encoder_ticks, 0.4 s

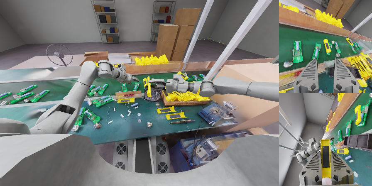R joints -2 -82 -97 -108 133 -28 28, 357 -61 247, 36 91 -20, 15 -27 -95, 42. L joints 45 29 15 -104 -106 61 54, 487 70 169, 58 -43 -69, -14 -89 44, 74. Base. Head 0 44. Camera -117 24 620, 71 0 -70, 0 -100 1
2021,1118,948,814,3559,1727,2369,42,2558,2382,2218,866,841,2743,2662,74,0,0,2048,2048,2550

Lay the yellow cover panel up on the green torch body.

2001,1149,935,867,3629,1706,2408,0,2609,2458,2181,812,686,2675,2670,76,0,0,2048,2048,2550
